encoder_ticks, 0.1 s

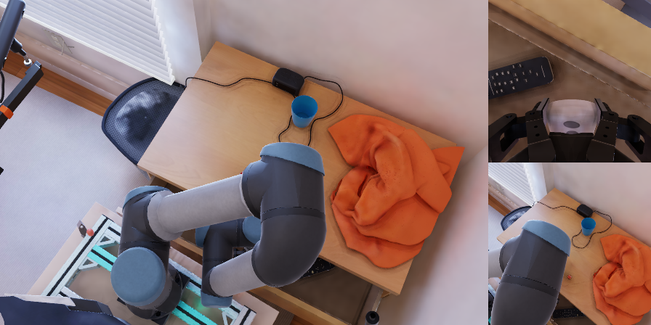R joints -243 -41 154 -204 -96 88, 217 -192 -133, -9 -6 -99, -48 87 -1, 53. Camera -46 -288 1323, 34 18 -93, 47 -89 0
-721,1577,3802,-269,957,3046,53

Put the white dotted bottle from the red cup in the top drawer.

-727,1610,3788,-264,971,3034,12
